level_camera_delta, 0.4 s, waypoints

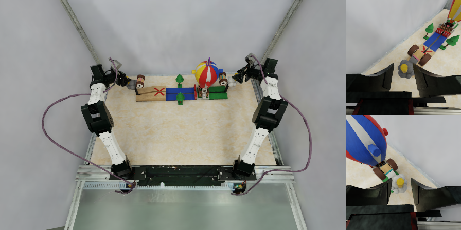R 377 776 729, -69 29 67, 69 -2 72, 55. L -327 774 724, 67 29 68, 70 2 -71, 58. Camera 972, -3 87 49, 100 4 0

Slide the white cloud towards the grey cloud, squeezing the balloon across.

R496509501498501500499 L501511500497498500499
